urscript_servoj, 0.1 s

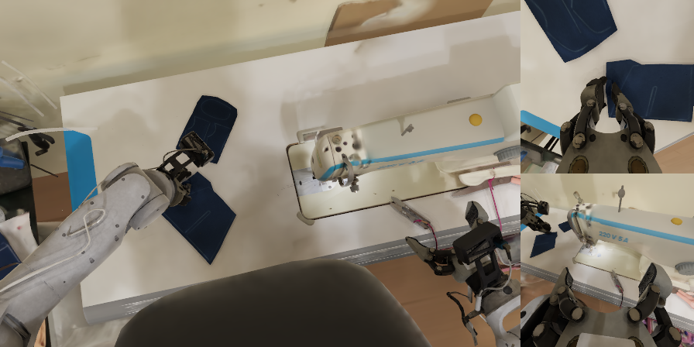R joints -144 -83 129 -132 -65 -39 1, 247 -344 211, 91 27 -30, 29 -96 3, 121. L joints 34 -59 -12 -79 43 -7 -51, 450 105 18, 26 -24 -93, -85 -52 -11, 8. Camera 181 -13 1035, 25 -5 -97, -21 -98 0
servoj([-2.5188, -1.4566, 2.2441, -2.2954, -1.1362, -0.6764, 0.0130]) # right
rq_move(0) # right
servoj([0.6007, -1.0376, -0.2159, -1.3867, 0.7509, -0.1186, -0.8814]) # left
rq_move(239) # left

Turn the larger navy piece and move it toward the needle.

servoj([0.6693, -1.0673, -0.2991, -1.4182, 0.7184, 0.0744, -0.9615]) # left
rq_move(255) # left
